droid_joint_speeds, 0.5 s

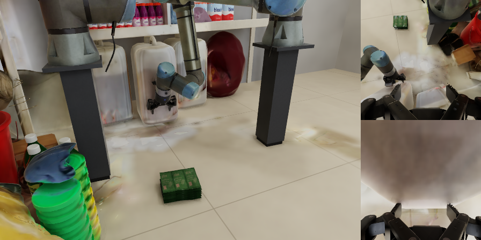R joints 139 -7 106 -213 -114 -137, 343 51 84, 56 0 -83, 2 -100 1, 88. L joints -91 -74 -132 -74 90 6, 288 243 562, -16 2 -99, 10 99 0, 88. Camera -839 280 576, 88 -25 -42, -29 -96 -3

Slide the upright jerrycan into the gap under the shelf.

[-0.07, -0.06, 0.03, -0.01, 0.04, -0.09, 0.00, 0.00, 0.00, 0.00, 0.00, 0.00, 0.00, 0.00]
